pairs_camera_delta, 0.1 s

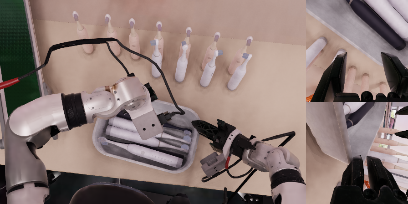R 101 54 917, -78 -38 50, -32 -44 -84, 6. L -26 -1 894, 11 8 99, -91 42 7, 41. Camera 972, 0 -28 -96

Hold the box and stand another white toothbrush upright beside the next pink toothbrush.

R: position x=+1 y=+3 z=+3 rotation rx=-1.0 ry=+0.7 rz=-0.1 grip=+2 | L: position x=-8 y=+23 z=-16 rotation rx=-8.9 ry=+2.3 rz=-8.3 grip=-6
